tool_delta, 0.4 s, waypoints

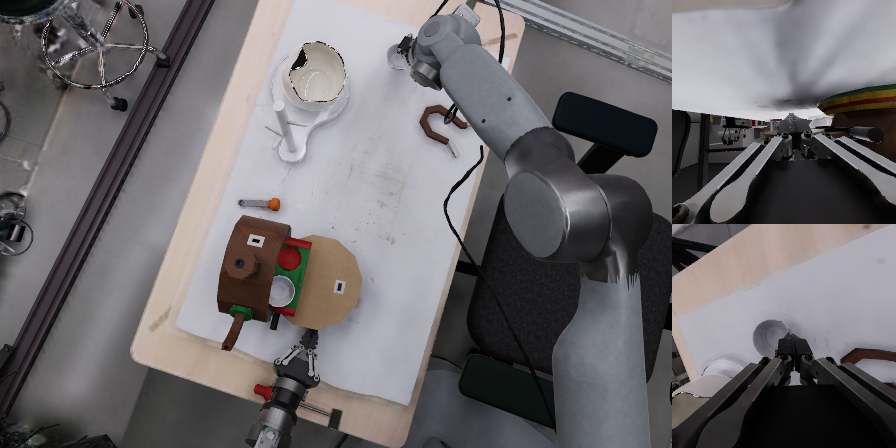R 162 980 476, -5 94 34, 81 24 -54, 5. L -33 1002 -67, 34 47 82, -92 0 38, 0. Camera 1037, 1 99 13, 100 -1 0

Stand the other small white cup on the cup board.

R402499421490496538495 L500500500500500500500
